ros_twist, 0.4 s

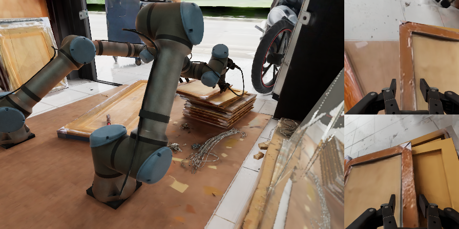R 768 -416 178, 61 18 -77, -15 -93 -34, 50. L 811 -177 177, 35 -39 -85, -19 -92 34, 49. Camera -442 -845 575, 78 47 -41, 52 -85 0

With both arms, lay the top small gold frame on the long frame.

right_twist: {linear: {x: 0.002, y: 0.019, z: 0.002}, angular: {x: 0.00, y: 0.00, z: 0.01}}
right_gripper: {position: 0.050}
left_twist: {linear: {x: -0.004, y: -0.019, z: 0.003}, angular: {x: 0.00, y: 0.00, z: 0.00}}
left_gripper: {position: 0.050}
